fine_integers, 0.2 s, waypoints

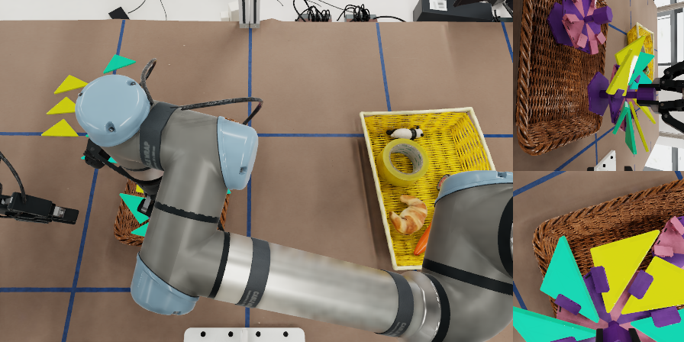R 376 133 195, 0 0 -100, 90 -44 0, 27. L 328 319 210, -8 -86 -50, -5 -50 87, 30. Camera 189 -19 812, 35 -1 -94, -1 -100 1
37572,13296,19478,26676,16584,-78,2696,32840,31927,20986,20899,-1005,-569,2953

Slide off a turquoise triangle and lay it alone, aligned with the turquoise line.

38978,16607,16812,25804,17890,-78,24,32028,28391,19212,20933,-1015,-612,3005
